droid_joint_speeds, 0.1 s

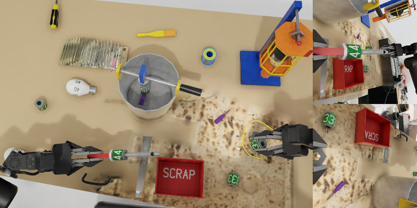R joints 2 -49 5 -94 -6 -6 83, 344 -279 115, -5 73 -68, 100 9 3, 28. L joints 33 46 3 -113 14 -17 -56, 261 175 137, 21 -91 -37, -97 -15 -18, 12. Camera 159 1 1087, 27 3 -96, 10 -99 0

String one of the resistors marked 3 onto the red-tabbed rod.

[0.09, 0.32, 0.04, -0.32, -0.43, 0.00, 0.08, 1.00, 0.00, 0.00, 0.00, 0.00, 0.00, 0.00, 0.00, 1.00]
